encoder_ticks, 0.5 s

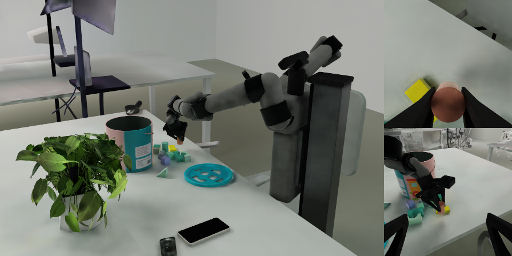R joints -21 126 -45 -145 80 -39 -18, 402 -224 254, 78 61 -15, 62 -79 -1, 88. L joints -65 7 -62 -56 22 29 -53, 566 -60 61, 6 -50 -86, -99 -11 0, 28. Camera -660 1527 845, 55 -76 -34, -81 -59 0
1804,3482,1536,398,2953,1600,1842,88,1313,2132,1342,1414,2302,2375,1440,28

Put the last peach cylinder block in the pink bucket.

1804,3482,1536,398,2953,1600,1842,89,1169,2247,1375,1248,2496,2683,1674,17
